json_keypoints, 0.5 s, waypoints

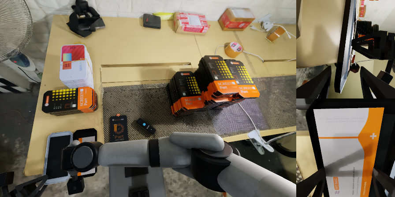R 252 220 12, 1 1 -100, -2 100 1, 64. L 184 353 8, 57 -80 -17, 11 -13 99, 42. Camera 264 40 583, 34 -17 -93, -12 -98 14
{"right": {"points": [250.5, 218.5, 132.0, 253.1, 177.9, 11.5, 251.0, 261.9, 12.5]}, "left": {"points": [115.9, 449.7, 28.8, 187.6, 349.1, 38.5, 181.1, 357.4, -22.1]}}

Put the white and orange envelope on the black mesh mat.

{"right": {"points": [252.4, 213.2, 148.8, 254.8, 175.3, 28.5, 253.0, 252.9, 29.1]}, "left": {"points": [116.0, 449.5, 28.7, 187.7, 348.9, 38.9, 181.1, 357.1, -22.2]}}
